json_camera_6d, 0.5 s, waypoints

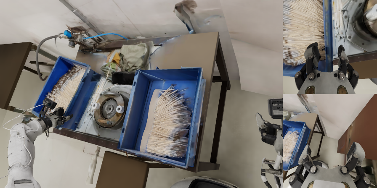R 348 44 468, 32 -63 71, 88 -8 -47, 120. L -420 112 1109, 53 -31 79, 84 34 -43, 58. Camera 881, -46 -31 -83
{"right": {"position": [0.348, 0.044, 0.468], "rotation": [-0.355, -0.775, -0.524, 0.878, -0.084, -0.471], "gripper": 0.120}, "left": {"position": [-0.420, 0.112, 1.109], "rotation": [0.138, -0.888, -0.438, 0.838, 0.340, -0.426], "gripper": 0.058}}

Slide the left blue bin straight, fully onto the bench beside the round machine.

{"right": {"position": [0.348, 0.044, 0.468], "rotation": [-0.355, -0.775, -0.524, 0.878, -0.084, -0.471], "gripper": 0.120}, "left": {"position": [-0.418, 0.114, 1.114], "rotation": [0.138, -0.889, -0.437, 0.839, 0.340, -0.425], "gripper": 0.000}}
